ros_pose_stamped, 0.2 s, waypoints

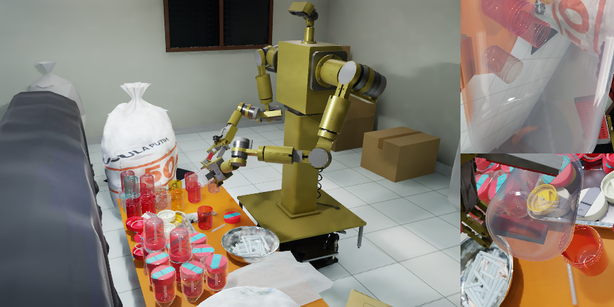R 460 -17 317, 63 58 -52, 36 -81 -46, 81. L 496 20 264, 10 -87 -48, 44 -40 80, 69. Camera 989 1675 997, -32 -88 -34, -94 34 0
right_pose: {position: {x: 0.4600, y: -0.0166, z: 0.3174}, orientation: {x: -0.870, y: -0.074, z: -0.386, w: 0.298}}
right_gripper: {position: 0.0814}
left_pose: {position: {x: 0.4962, y: 0.0200, z: 0.2642}, orientation: {x: 0.832, y: 0.221, z: -0.076, w: 0.504}}
left_gripper: {position: 0.0691}

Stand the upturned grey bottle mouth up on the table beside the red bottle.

right_pose: {position: {x: 0.4612, y: -0.0191, z: 0.3214}, orientation: {x: -0.879, y: -0.078, z: -0.366, w: 0.295}}
right_gripper: {position: 0.0828}
left_pose: {position: {x: 0.4968, y: 0.0201, z: 0.2646}, orientation: {x: 0.858, y: 0.050, z: 0.027, w: 0.510}}
left_gripper: {position: 0.0631}
